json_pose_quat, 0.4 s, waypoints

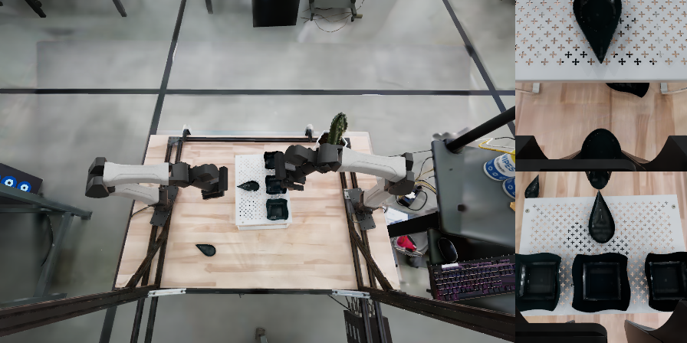R 58 -107 219, -2 49 -87, 100 4 0, 63. L 42 213 118, 4 -51 -86, -100 -6 -1, 46. Camera -252 24 1051, 39 0 -92, 2 -100 0
{"right": {"position": [0.058, -0.107, 0.219], "rotation": [0.186, -0.669, -0.698, -0.176], "gripper": 0.063}, "left": {"position": [0.042, 0.213, 0.118], "rotation": [0.177, 0.703, -0.661, 0.194], "gripper": 0.046}}

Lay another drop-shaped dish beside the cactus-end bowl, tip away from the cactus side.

{"right": {"position": [0.065, -0.154, 0.214], "rotation": [0.191, -0.694, -0.663, -0.206], "gripper": 0.069}, "left": {"position": [0.072, 0.200, 0.170], "rotation": [0.159, 0.718, -0.652, 0.184], "gripper": 0.034}}
